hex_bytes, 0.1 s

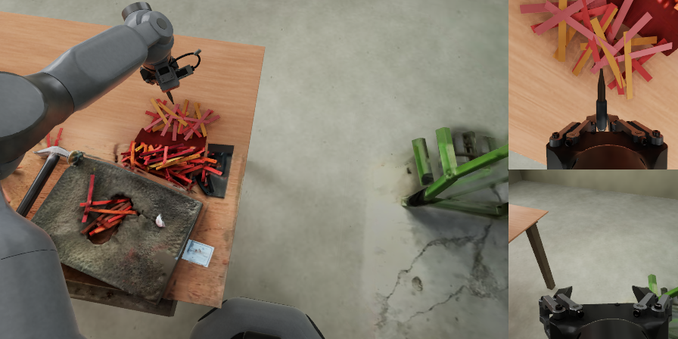R 505 628 50, -17 59 79, 98 0 21, 90. L -251 819 578, -16 94 30, -90 -1 -45, 16. Camera 876, 0 93 36, 100 0 0

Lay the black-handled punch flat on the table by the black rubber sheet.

80080080080080080000084E7C07E580F80A815FFF
